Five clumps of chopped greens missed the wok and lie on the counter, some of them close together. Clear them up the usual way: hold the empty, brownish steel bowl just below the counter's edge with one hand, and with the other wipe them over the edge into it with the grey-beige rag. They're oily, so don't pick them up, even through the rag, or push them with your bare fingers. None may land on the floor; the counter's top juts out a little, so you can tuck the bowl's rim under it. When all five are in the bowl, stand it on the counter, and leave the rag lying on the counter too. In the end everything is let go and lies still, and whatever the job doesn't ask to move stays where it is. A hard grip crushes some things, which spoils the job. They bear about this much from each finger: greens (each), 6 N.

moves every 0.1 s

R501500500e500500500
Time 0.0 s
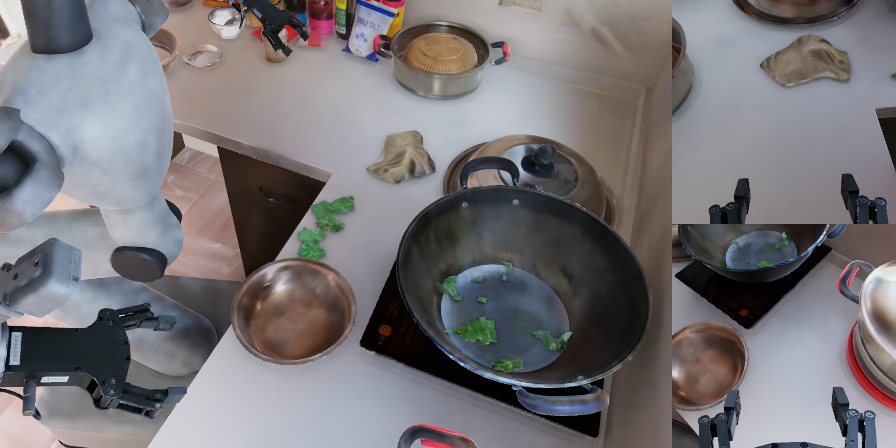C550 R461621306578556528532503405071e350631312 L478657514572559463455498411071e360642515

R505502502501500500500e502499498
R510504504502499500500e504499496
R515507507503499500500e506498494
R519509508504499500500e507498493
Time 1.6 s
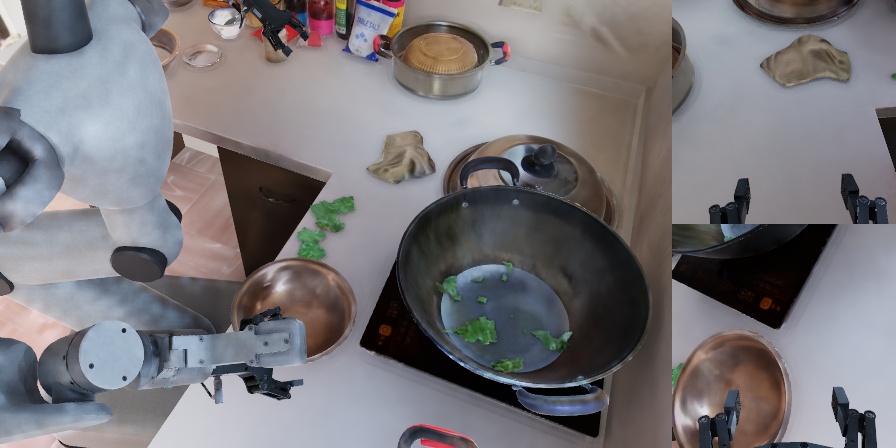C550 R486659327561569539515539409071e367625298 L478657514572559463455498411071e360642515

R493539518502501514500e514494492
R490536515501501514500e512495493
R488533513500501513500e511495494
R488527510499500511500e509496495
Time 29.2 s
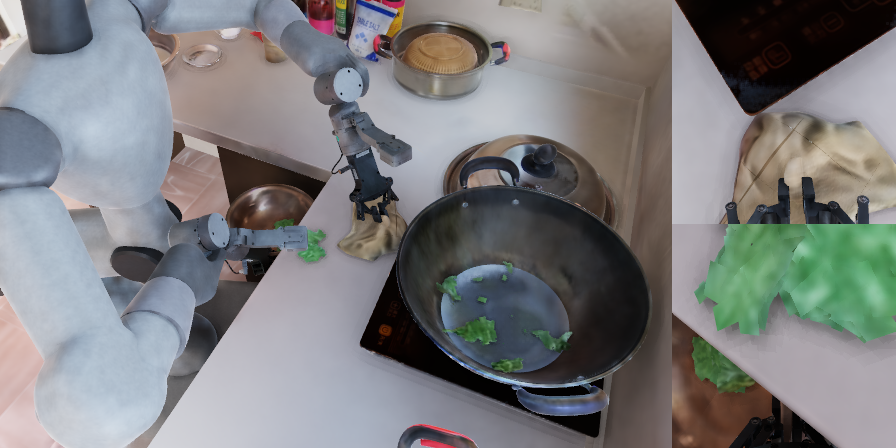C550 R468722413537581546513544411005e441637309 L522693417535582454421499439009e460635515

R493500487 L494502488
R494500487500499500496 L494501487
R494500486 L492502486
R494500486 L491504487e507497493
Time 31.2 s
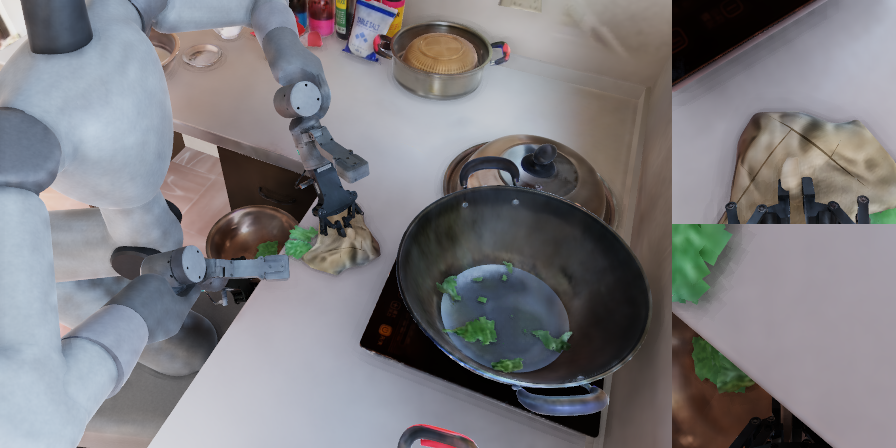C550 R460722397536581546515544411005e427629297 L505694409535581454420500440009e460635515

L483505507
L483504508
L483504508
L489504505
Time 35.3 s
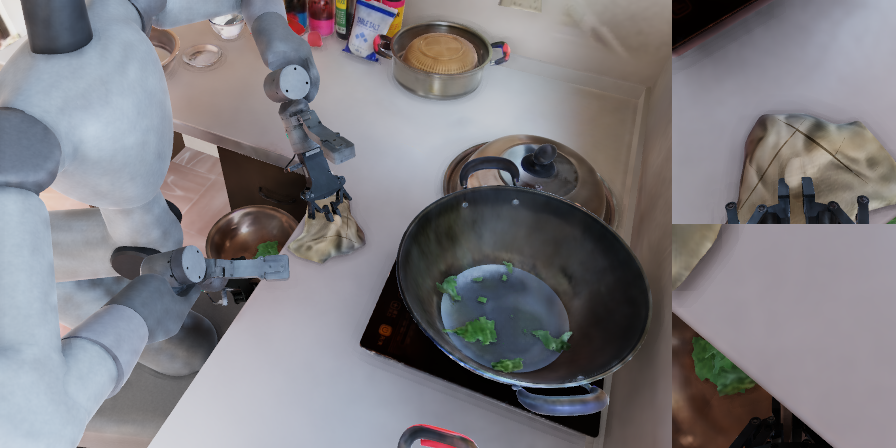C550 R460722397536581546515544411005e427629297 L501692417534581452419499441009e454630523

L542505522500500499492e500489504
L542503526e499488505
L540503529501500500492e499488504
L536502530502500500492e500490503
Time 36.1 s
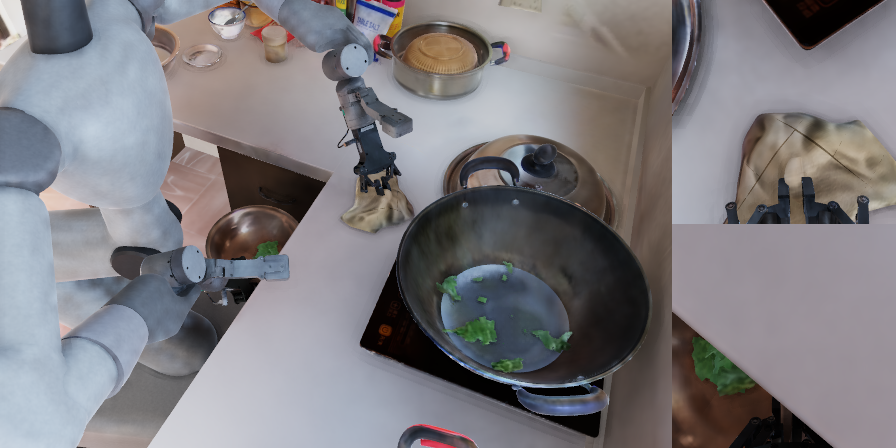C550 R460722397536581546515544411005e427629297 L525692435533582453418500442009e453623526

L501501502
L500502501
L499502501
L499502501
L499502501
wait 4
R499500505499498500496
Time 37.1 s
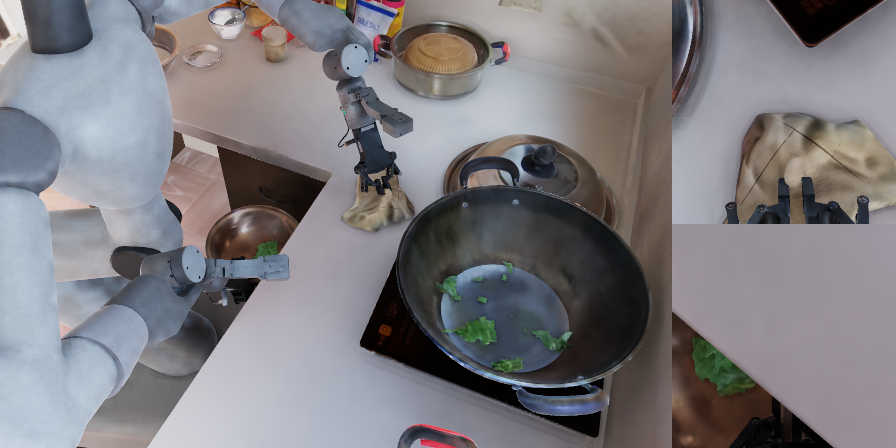C550 R460722398536581546515544411005e427629298 L525693435533582453418500442009e453623526

R499500511499496500496
R499499514500496500496
R500500513500496500496
R500501513500496500496
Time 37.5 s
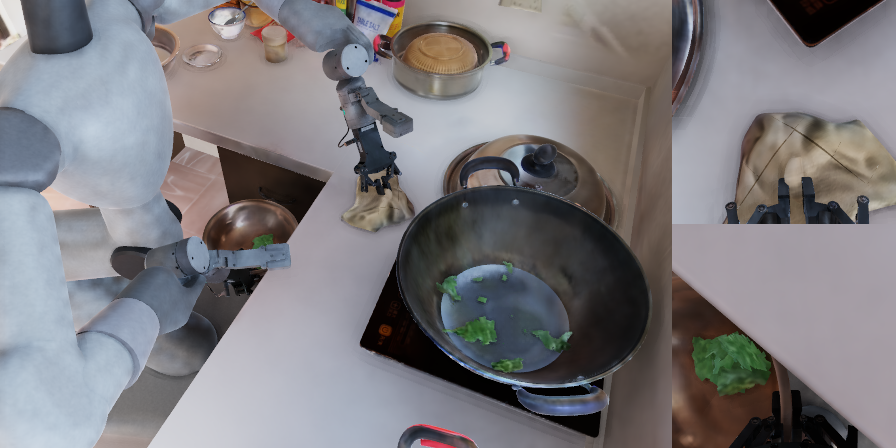C550 R459722403533581548520544412005e431631300 L525693435533582453418500442009e453623526

R501500513500496500496
R500500513500496500496
R501500514500497500496
R502495511499497500496
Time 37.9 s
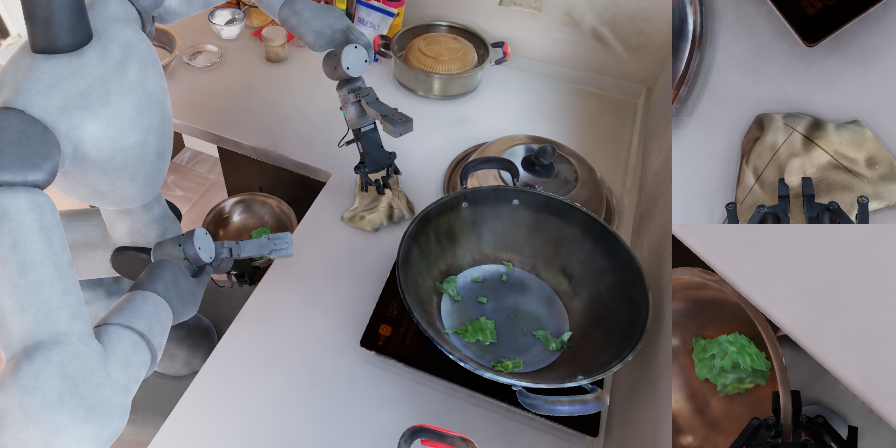C550 R459722408530582550525544414005e435632303 L525693435533582453418500442009e453623526

R503490509499497500496
R504487509500497499496
R503491506
R503491505500499500496
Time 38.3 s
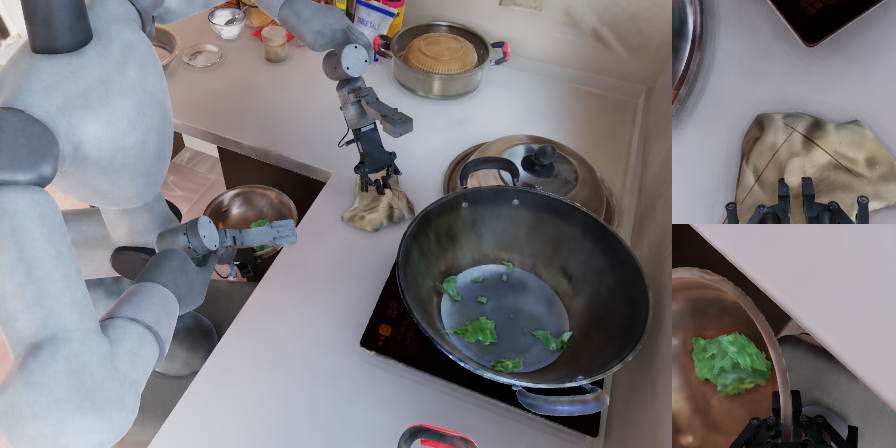C550 R460718411529581550528543414005e437631304 L525693435533582453418500442009e453623526

R504488505500498500496
R505485506
R505486506500498500496
R504489504
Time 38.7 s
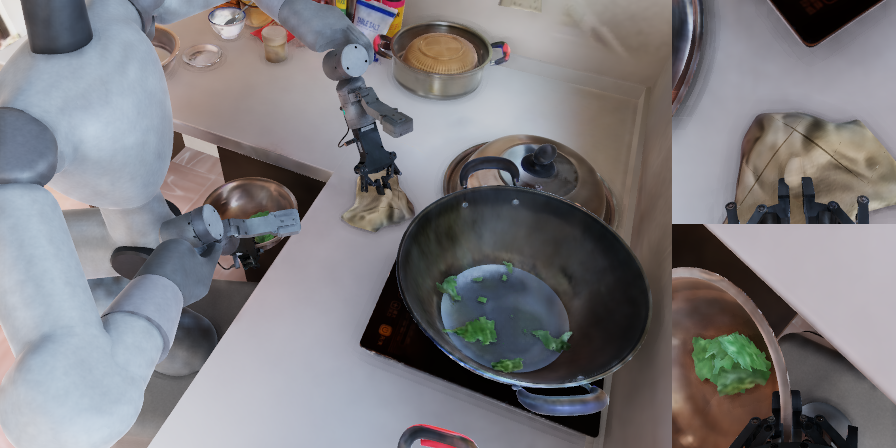C550 R460714412526582551530543415005e439629304 L525693435533582453418500442009e453623526

R505488505501498499496
R504487505500498499496
R505486505500498500496
R504486506500497500496
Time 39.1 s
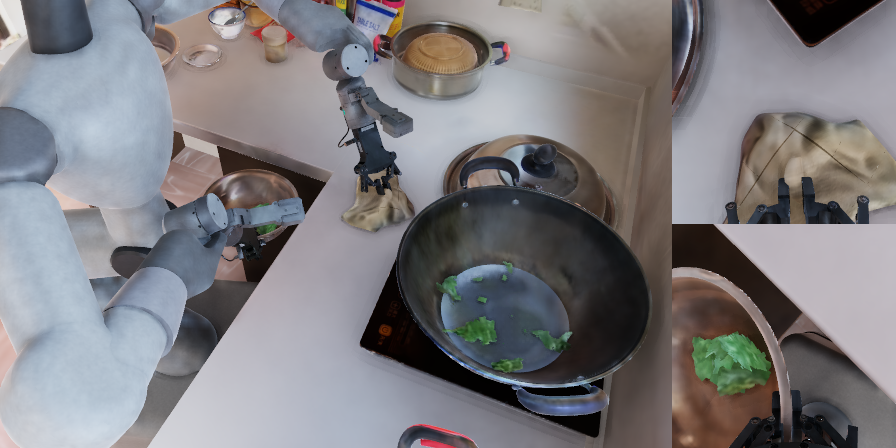C550 R462709414525582552532543416005e440627304 L525693435533582453418500442009e453623526

R504489505
R504488504500498499496
R505487503
R506485504501498499496
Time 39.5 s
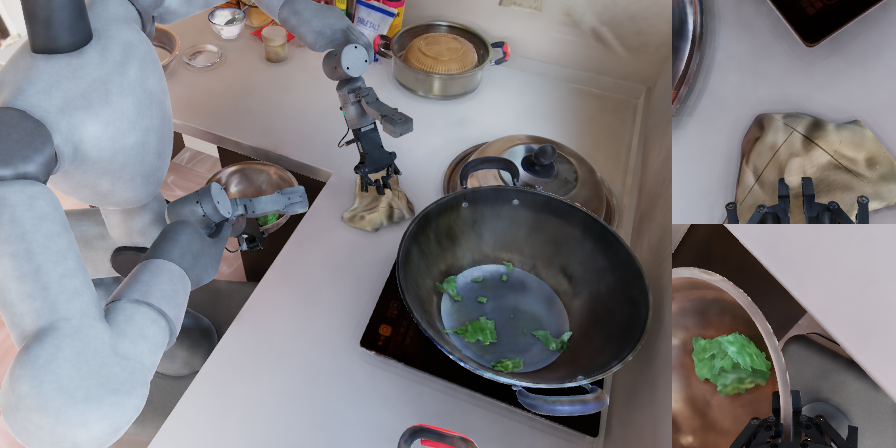C550 R463704416524582552535543417005e441625305 L525693435533582453418500442009e453623526

R506485504500497500496
R504489503
R507489501500498499496
R505488499500497499496
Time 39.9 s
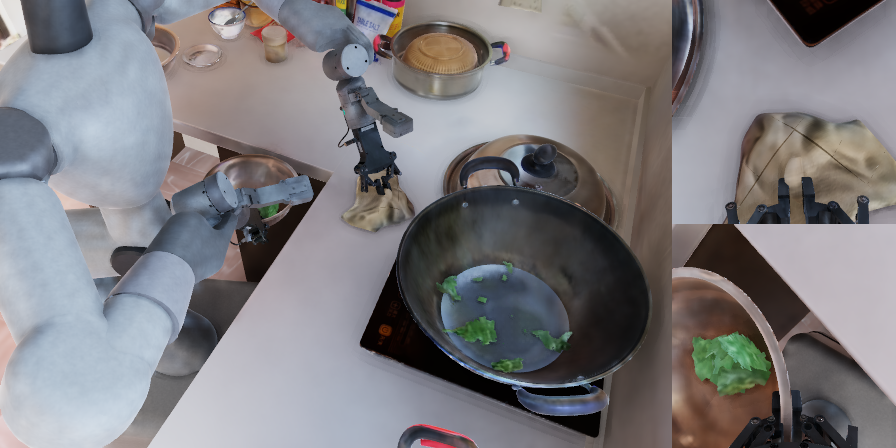C550 R465699417521582553539543418005e442622304 L525693435533582453418500442009e453623526

R508485499501497499496
R507485499501496500496
R507489499
R508489498500498499496
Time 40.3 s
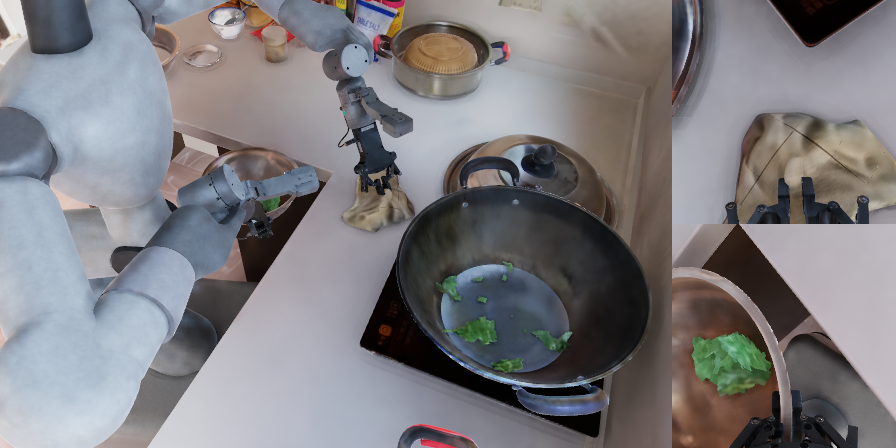C550 R466694416518581555543544421005e441619303 L525693435533582453418500442009e453623526

R507487498500497500496
R510486498500498499496
R510486498500498499496
R507489498500498500496
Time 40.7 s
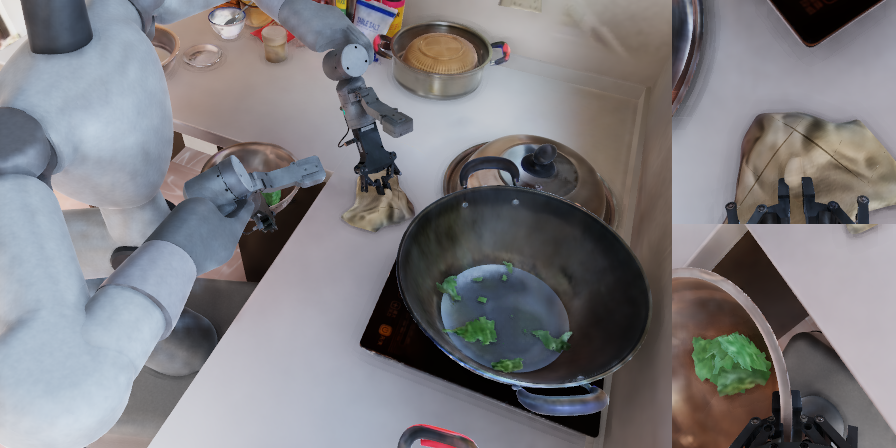C550 R468689416516582556546544423005e441616303 L525693435533582453418500442009e453623526

R508488498500498499496
R508487498500497499496e498499498
R509486499500497500496e498500498
R508486499500497500496
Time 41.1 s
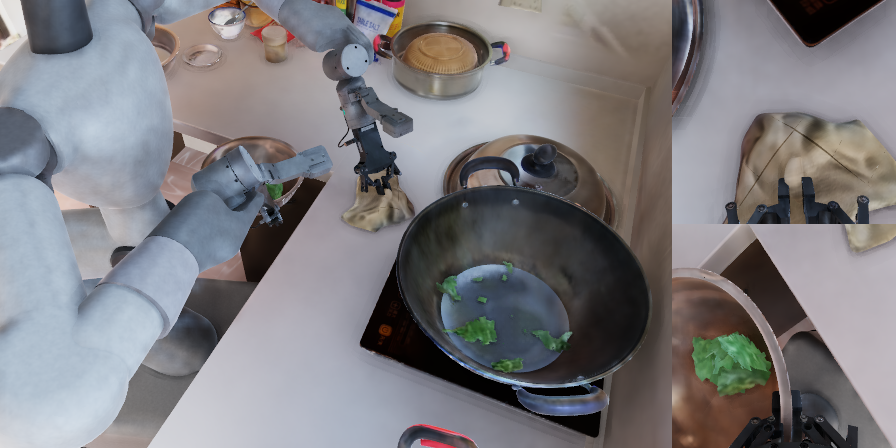C550 R471684415513582556550543425005e440615302 L525693435533582453418500442009e453623526

R507489499
R505494499
R503498499
hold
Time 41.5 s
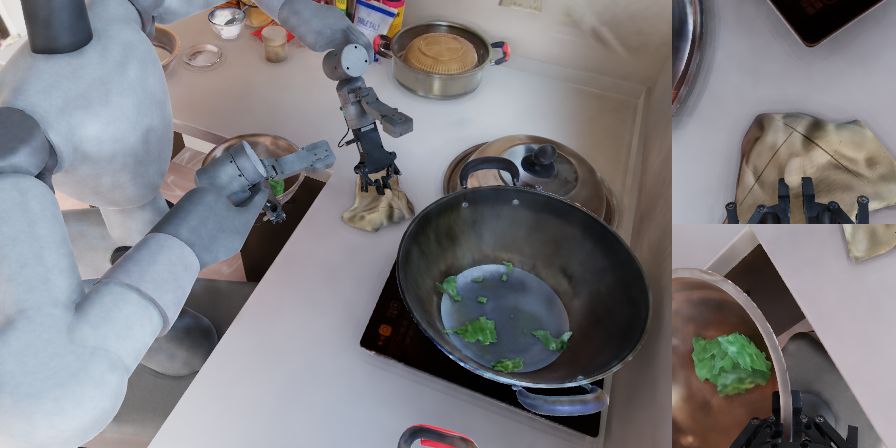C550 R472682415513582556551543426005e440614302 L525693435533582453418500442009e453623526

hold
R504498499501501500496e497502498
R512496496504502500496e491508495
R521495489506505500496e482514490
R530496478506508500496e474518487
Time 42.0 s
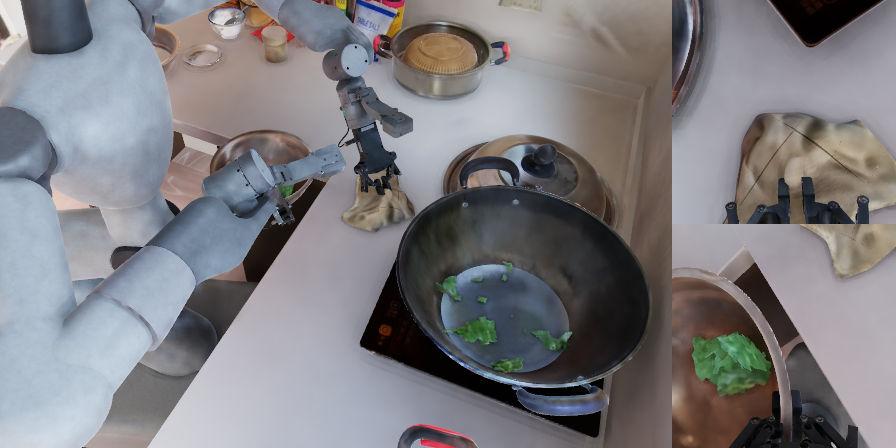C550 R478680412516578560549547426005e435617299 L525693435533582453418500442009e453623526

R535499465506510499496e466519485
R537504449504513499496e459516485
R533510434501514500496e456511486
R526514424498513501496e456504488
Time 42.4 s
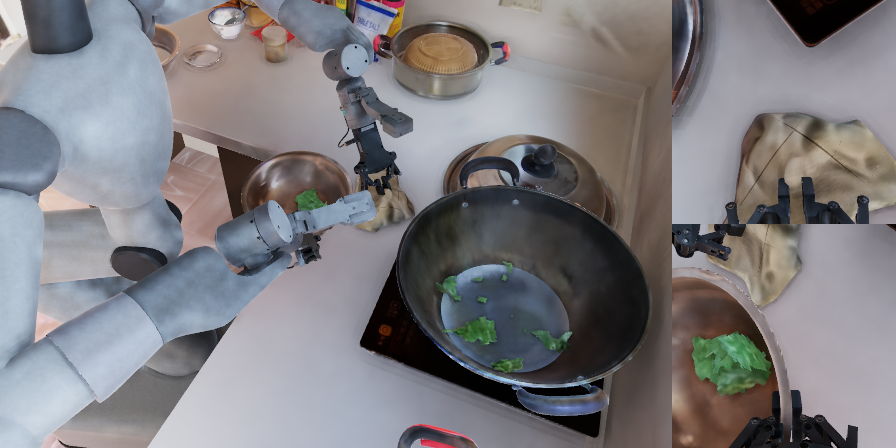C550 R492681390527575560538549421005e419622293 L525693435533582453418500442009e453623526

R517516419495512502496e459497490
R508515422493511503496e464492492
R502512431493509503496e471489495
R499509447494506503496e480490497
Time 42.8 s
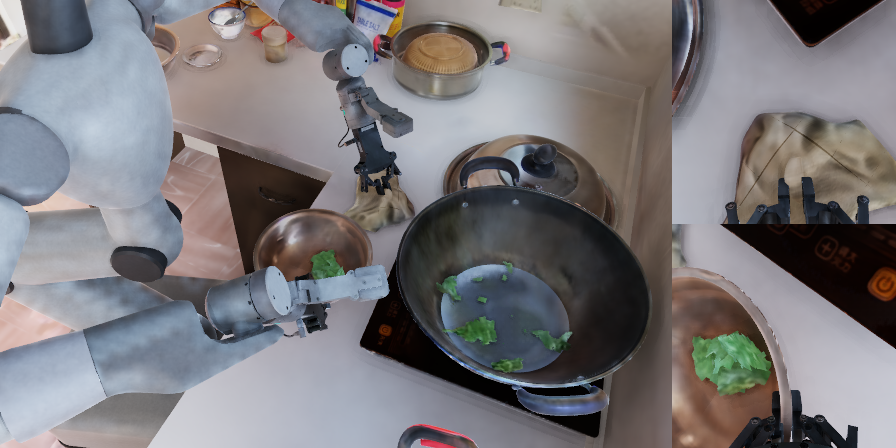C550 R496686360532581549525542413005e406620290 L525693435533582453418500442009e453623526

R498506467496504502496e489493498
R499502487e495497499
R499501497
R500500500
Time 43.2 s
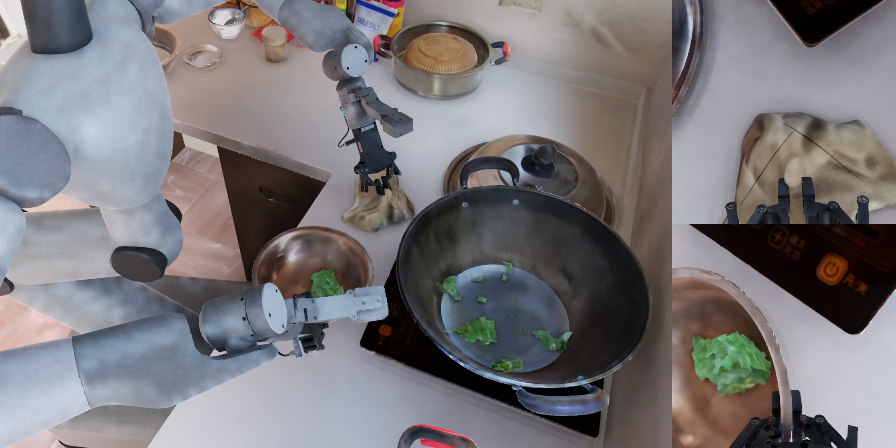C550 R495687355532583546523540411005e403618290 L525693435533582453418500442009e453623526

hold
hold
R500505500 L500502500
R500510500 L500505500
R500511501 L500507500
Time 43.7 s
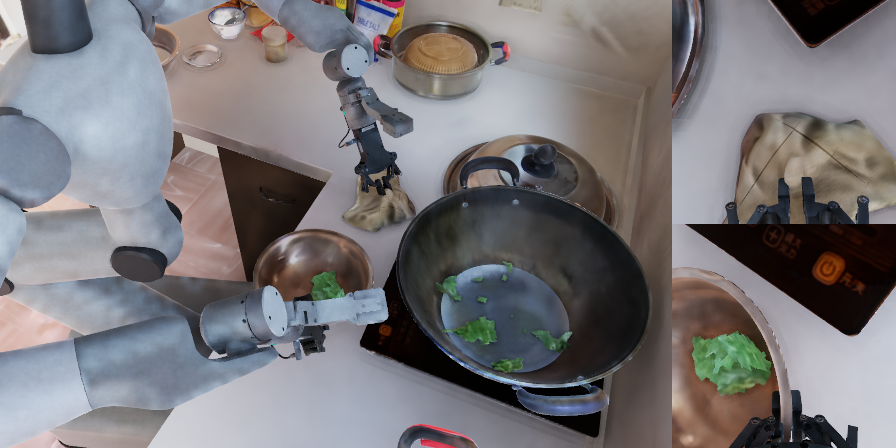C550 R495689354532583546523540411005e403619290 L525693435534581453418500442009e453623526

R500509501 L499508500
R500505501 L499505499
L498504500
R500500500501500500532 L498503500501500501527
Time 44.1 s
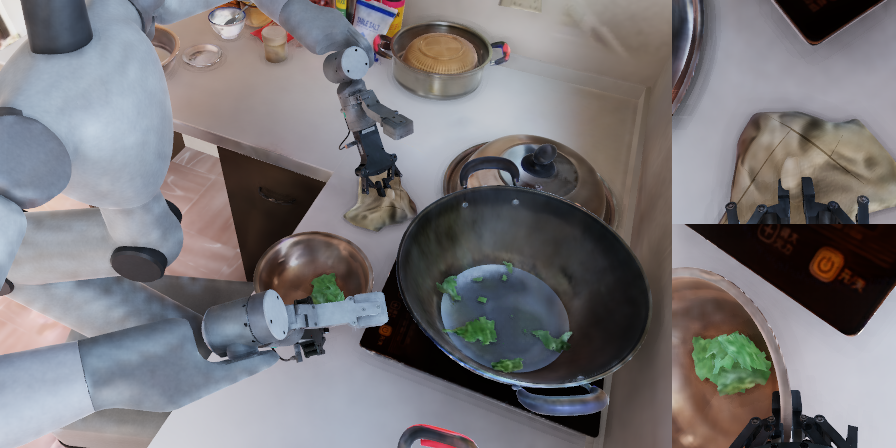C550 R495691355532583546523541411008e404619290 L525694435534582453418500442011e453624526

R500500500500500500532 L498503500501500501527
R499501499499500500524 L499502500501500500521
R499501500500500500507 L500502500500500500506
L499502500
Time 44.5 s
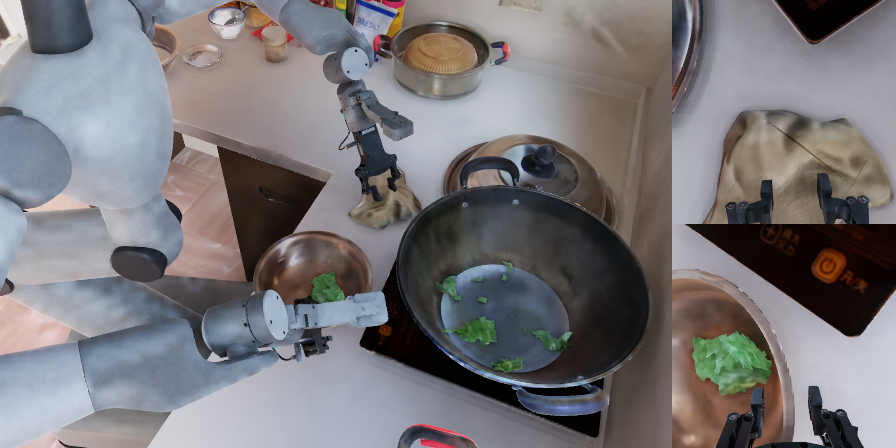C550 R495691355532583546523541411034e403619290 L525694435534582453418500442034e453624526

L499502500
L499502500
R499496498 L498496502
R498492496 L497490503
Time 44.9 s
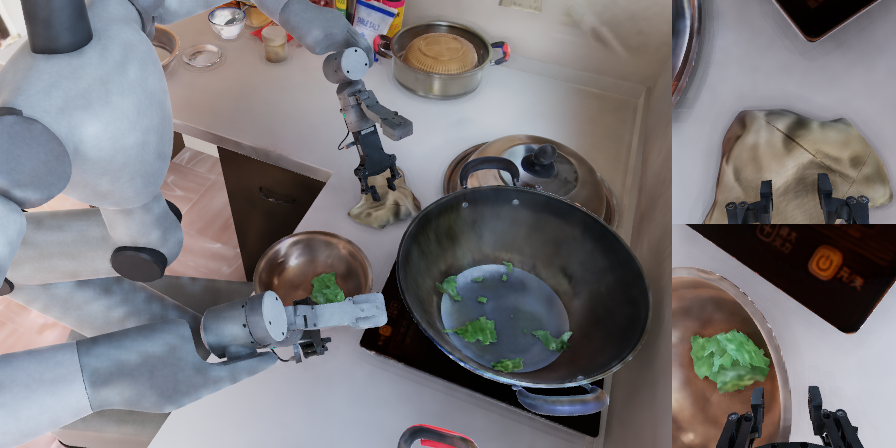C550 R495690354532583546522540411034e403619290 L524694436533582453418500442035e453624526

R497490496 L497485504
R499492498 L501486502
R499492498 L503483502
R498491497 L501481502
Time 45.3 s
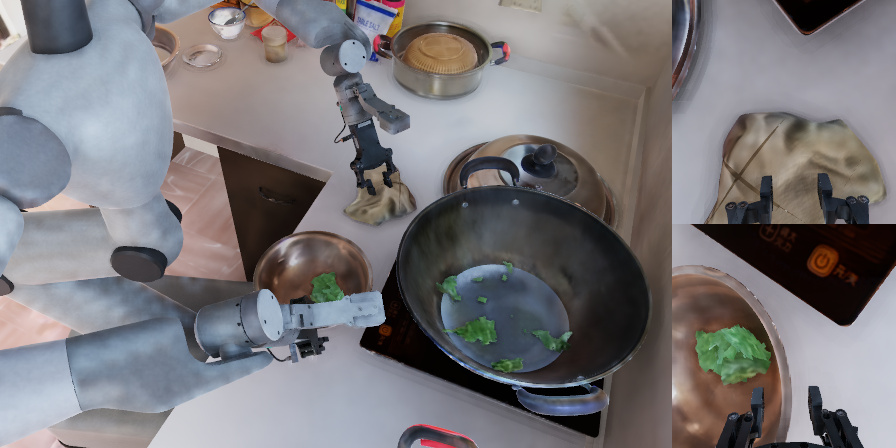C550 R494687353532583546522540411034e401616289 L523691437532583454418499442035e452622527

R498490496 L502478503
R498492498 L502483501
R499490498 L503483501
R498487498 L502481502
